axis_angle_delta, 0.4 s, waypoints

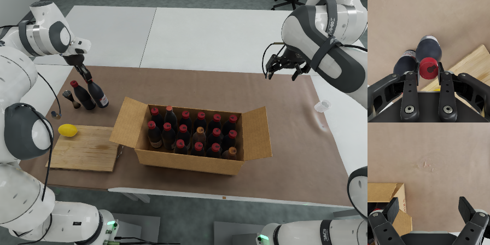R 550 -347 332, 0 -1 -100, -4 -100 1, 88. L 600 519 223, -3 0 -100, -66 -75 2, 32. Camera -7 -3 871, 52 5 -85, 7 -100 -1

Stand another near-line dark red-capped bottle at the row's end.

left position: 0.2 1.0 -1.9; rotation: 0.03 -0.99 0.16 1.5; gripper: 0.0
